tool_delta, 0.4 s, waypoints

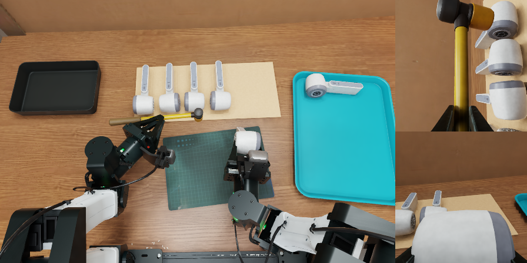R 107 662 213, 8 9 99, 99 5 -9, 51. L -113 660 278, 59 18 79, 1 97 -23, 13. Camera 801, -2 94 35, 100 2 0

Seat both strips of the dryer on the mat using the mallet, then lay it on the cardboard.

R498504498498501494459 L500499500501501500487
